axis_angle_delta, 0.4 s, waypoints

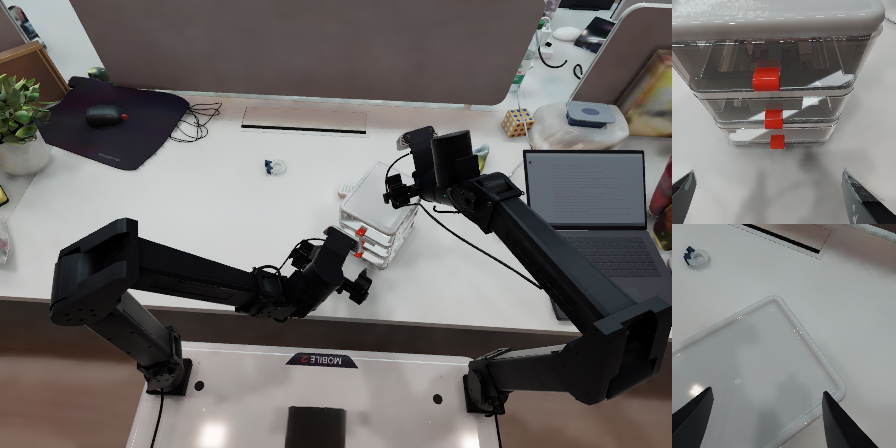R 358 -142 217, 67 32 -67, 43 -90 0, 70. L 231 -25 99, 74 -43 -52, -51 -86 -1, 87. Camera -164 -14 828, 55 1 -83, 5 -100 2

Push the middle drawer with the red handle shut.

right position: 0.2 0.1 0.4; rotation: 0.16 -0.91 -0.39 1.2; gripper: 7.0
left position: -0.1 0.1 0.0; rotation: 0.44 0.76 0.48 0.5; gripper: 8.7
